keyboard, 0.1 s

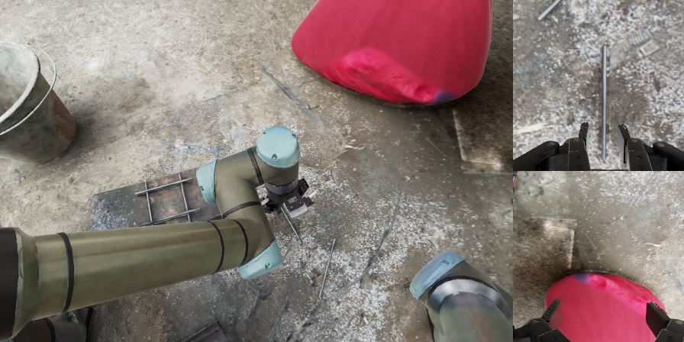R 534 340 298, -1 88 48, -100 0 -4, 88. L 74 745 240, 12 99 -5, -89 9 -44, 33. Camera 771, 0 91 42, 100 0 0

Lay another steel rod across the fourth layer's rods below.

-
